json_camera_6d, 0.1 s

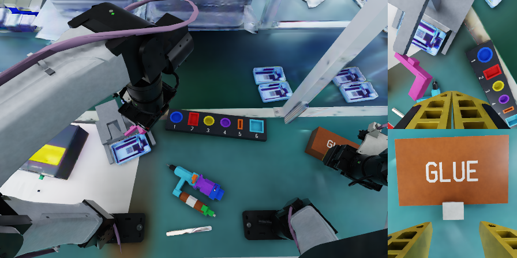R 398 95 525, 19 9 98, 85 47 -21, 50. L -98 -29 456, -12 29 95, 55 -77 31, 0. Camera 590, 0 -41 -91
{"right": {"position": [0.398, 0.095, 0.525], "rotation": [0.484, -0.875, -0.014, 0.853, 0.475, -0.215], "gripper": 0.050}, "left": {"position": [-0.098, -0.029, 0.456], "rotation": [-0.823, -0.564, 0.068, 0.555, -0.772, 0.310], "gripper": 0.000}}

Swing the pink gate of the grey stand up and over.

{"right": {"position": [0.398, 0.095, 0.525], "rotation": [0.482, -0.876, -0.012, 0.854, 0.473, -0.215], "gripper": 0.050}, "left": {"position": [-0.101, -0.026, 0.456], "rotation": [-0.820, -0.569, 0.066, 0.555, -0.761, 0.335], "gripper": 0.000}}
